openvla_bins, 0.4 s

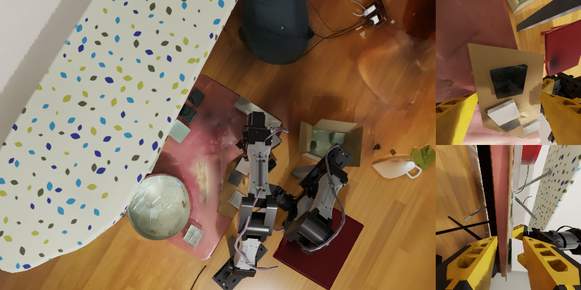R 152 144 1293, -81 -57 8, -4 -8 -100, 38. L 138 46 1284, 13 28 95, 64 71 -29, 93. Camera 1304, 1 -10 -99

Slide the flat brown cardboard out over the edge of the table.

128 128 128 128 128 128 102 130 130 127 129 128 125 253
